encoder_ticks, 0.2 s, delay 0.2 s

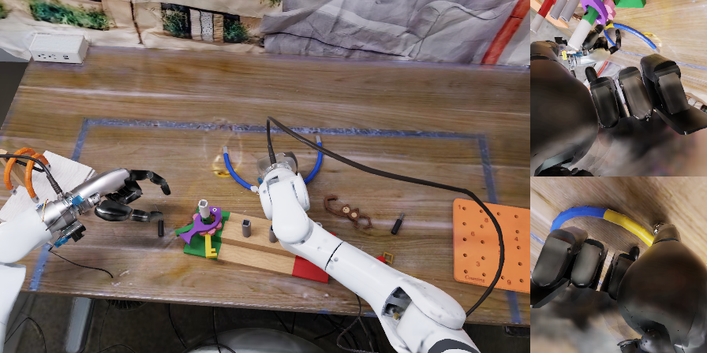R joints -15 -18 -68 -83 -56 -41 46, 610 3 12, 0 0 -100, -100 -1 0, 32, tips -2 -140 244, -2 -183 244, 9 -146 145, 33 -145 138, 48 -147 128. L joints 64 38 -8 -87 -6 -32 -45, 468 215 175, -11 -86 -49, 99 -13 1, 41, tips -40 144 233, -39 195 233, -13 155 133, 7 158 128, 24 168 121. Camera -8 -32 1105, 51 4 -86, 8 -100 0
1873,1841,1278,1109,1408,1580,2573,32,-2,-140,244,-2,-183,244,9,-146,145,33,-145,138,48,-147,128,2780,2482,1958,1058,1976,1685,1535,41,-40,144,233,-39,195,233,-13,155,133,7,158,128,24,168,121

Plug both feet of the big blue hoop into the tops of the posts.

1875,1843,1280,1116,1412,1586,2572,35,-2,-140,244,-1,-183,244,9,-146,145,33,-145,138,48,-147,128,2780,2482,1958,1058,1976,1685,1535,44,-39,145,233,-38,195,233,-13,155,133,7,158,128,24,168,121
